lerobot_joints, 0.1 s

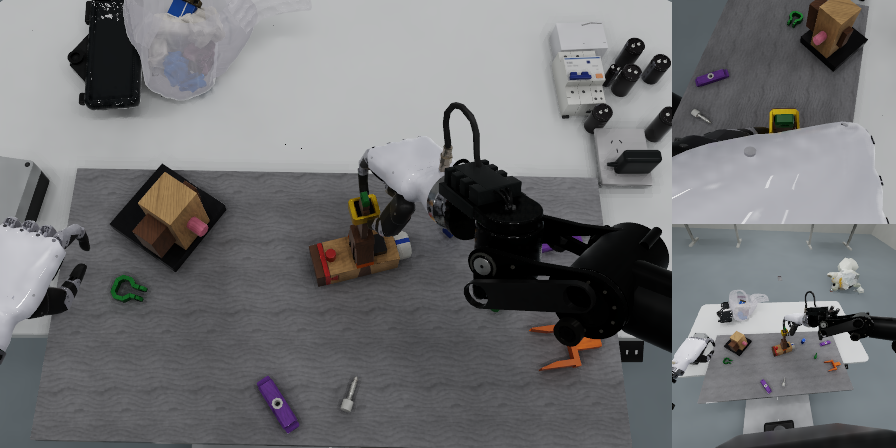R joints 95 -25 -16 84 -45 5 -28, 461 -27 224, -16 62 -77, 97 25 0, 27, tips -56 113 185, -63 165 204, -63 120 151, -83 124 141, -103 129 132. L joints 2 55 -55 -97 119 27 5, 401 312 198, 40 -49 -77, 82 -18 54, 16, tips 37 118 187, 39 172 198, 43 127 147, 64 131 139, 85 135 132. Camera 150 3 977, 36 1 -93, 2 -100 0
{"right_j1.pos": 95.4, "right_j2.pos": -25.1, "right_j3.pos": -15.5, "right_j4.pos": 83.5, "right_j5.pos": -44.7, "right_j6.pos": 5.4, "right_j7.pos": -27.7, "right_grip.pos": 30, "right_thumb_x.pos": -56.1, "right_thumb_y.pos": 113.0, "right_thumb_z.pos": 185.0, "right_index_x.pos": -62.8, "right_index_y.pos": 165.4, "right_index_z.pos": 203.6, "right_middle_x.pos": -63.2, "right_middle_y.pos": 119.8, "right_middle_z.pos": 150.7, "right_ring_x.pos": -83.2, "right_ring_y.pos": 124.3, "right_ring_z.pos": 140.7, "right_little_x.pos": -103.4, "right_little_y.pos": 129.4, "right_little_z.pos": 131.8, "left_j1.pos": 1.8, "left_j2.pos": 54.8, "left_j3.pos": -55.1, "left_j4.pos": -97.2, "left_j5.pos": 119.4, "left_j6.pos": 27.3, "left_j7.pos": 5.2, "left_grip.pos": 18, "left_thumb_x.pos": 36.6, "left_thumb_y.pos": 117.8, "left_thumb_z.pos": 187.2, "left_index_x.pos": 38.7, "left_index_y.pos": 171.9, "left_index_z.pos": 197.9, "left_middle_x.pos": 43.0, "left_middle_y.pos": 126.7, "left_middle_z.pos": 146.7, "left_ring_x.pos": 64.4, "left_ring_y.pos": 131.4, "left_ring_z.pos": 139.5, "left_little_x.pos": 85.5, "left_little_y.pos": 135.1, "left_little_z.pos": 132.4}

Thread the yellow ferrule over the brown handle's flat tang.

{"right_j1.pos": 92.3, "right_j2.pos": -23.6, "right_j3.pos": -16.8, "right_j4.pos": 82.1, "right_j5.pos": -46.6, "right_j6.pos": 3.0, "right_j7.pos": -26.4, "right_grip.pos": 0, "right_thumb_x.pos": -56.2, "right_thumb_y.pos": 113.0, "right_thumb_z.pos": 185.0, "right_index_x.pos": -62.9, "right_index_y.pos": 165.2, "right_index_z.pos": 203.5, "right_middle_x.pos": -63.1, "right_middle_y.pos": 119.8, "right_middle_z.pos": 150.6, "right_ring_x.pos": -83.2, "right_ring_y.pos": 124.3, "right_ring_z.pos": 140.7, "right_little_x.pos": -103.4, "right_little_y.pos": 129.4, "right_little_z.pos": 131.8, "left_j1.pos": 1.8, "left_j2.pos": 54.8, "left_j3.pos": -55.1, "left_j4.pos": -97.2, "left_j5.pos": 119.4, "left_j6.pos": 27.3, "left_j7.pos": 5.2, "left_grip.pos": 22, "left_thumb_x.pos": 36.6, "left_thumb_y.pos": 118.0, "left_thumb_z.pos": 187.2, "left_index_x.pos": 38.7, "left_index_y.pos": 171.6, "left_index_z.pos": 197.8, "left_middle_x.pos": 43.0, "left_middle_y.pos": 126.7, "left_middle_z.pos": 146.6, "left_ring_x.pos": 64.4, "left_ring_y.pos": 131.4, "left_ring_z.pos": 139.5, "left_little_x.pos": 85.5, "left_little_y.pos": 135.1, "left_little_z.pos": 132.4}
